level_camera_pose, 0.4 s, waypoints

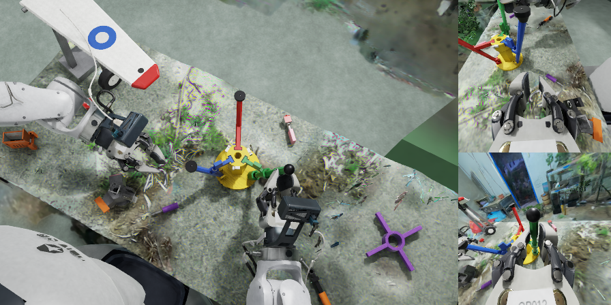R 102 813 252, 5 -3 100, 93 36 -4, 15. L -149 863 283, 83 34 -44, -47 0 -88, 17. Camera 956, 0 94 34, 100 0 0
R526703313505497600593536496015 L463716321583534456453500412017

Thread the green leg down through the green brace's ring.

R525705314505497600593536496000 L463716321583534456453500412016
